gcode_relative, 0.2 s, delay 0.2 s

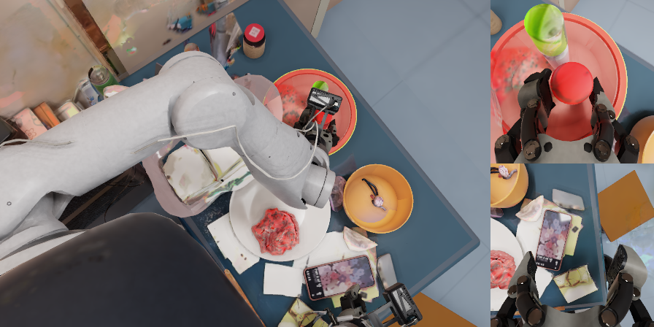R 344 -246 157, 56 -10 -82, -17 -98 0, 102. L 542 141 115, 65 43 -63, 55 -84 0, 50. Camera 210 3 1032, 13 17 -98, 80 -61 0

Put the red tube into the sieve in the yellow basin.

T1 G91 G1 X0.0 Y0.0 Z0.0 A0.0 B0.0 C0.0 S102.5
T2 G91 G1 X0.0 Y0.2 Z-0.5 A0.1 B0.3 C0.4 S73.8
